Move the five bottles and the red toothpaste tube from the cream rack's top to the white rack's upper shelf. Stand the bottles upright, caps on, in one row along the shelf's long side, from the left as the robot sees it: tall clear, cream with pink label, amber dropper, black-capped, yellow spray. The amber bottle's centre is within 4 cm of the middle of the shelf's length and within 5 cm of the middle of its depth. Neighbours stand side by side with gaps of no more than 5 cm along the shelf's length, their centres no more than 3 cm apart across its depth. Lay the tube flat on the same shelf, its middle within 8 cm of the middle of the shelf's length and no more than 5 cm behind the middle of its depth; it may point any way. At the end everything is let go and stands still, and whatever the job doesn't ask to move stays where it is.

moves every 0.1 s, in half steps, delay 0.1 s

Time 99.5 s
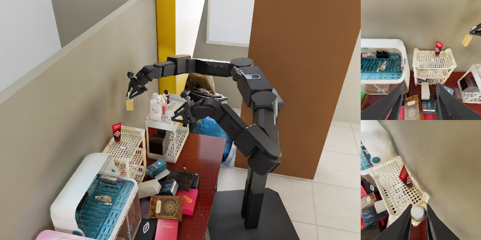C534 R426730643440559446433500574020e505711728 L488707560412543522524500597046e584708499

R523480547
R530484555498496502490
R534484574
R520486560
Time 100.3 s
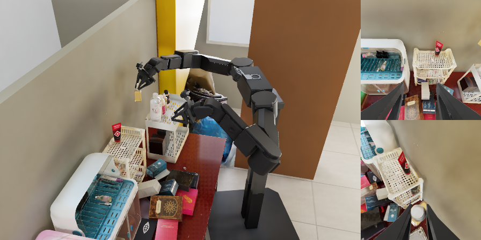C534 R436727663442558443430499571020e516710746 L488707560412543522524500597046e584708499

R522494555498498500490
R533494550498494500490
R535496570
R522496563
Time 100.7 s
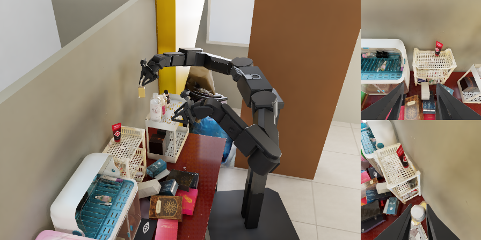C534 R441727673443558442428499570020e523710754 L488707560412543522524500597046e584708499

R524496555498500500490
R535496550498494500490
R537496570
R521494565
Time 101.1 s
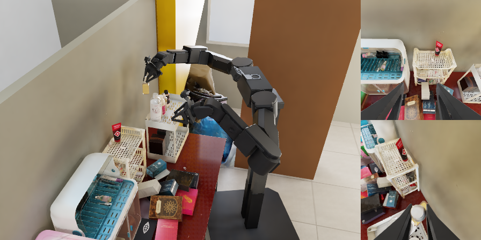C534 R446727684444558441427499568020e532710761 L488707560412543522524500597046e584708499

R524494555498500500490
R535496550
R535502572
R524498563
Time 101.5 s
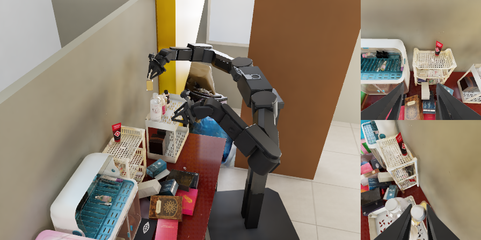C534 R451727695445558440426499567020e540710767 L488707560412543522524500597046e584708499

R527496553498500502490
R535498548498494502490
R534504574
R523498565
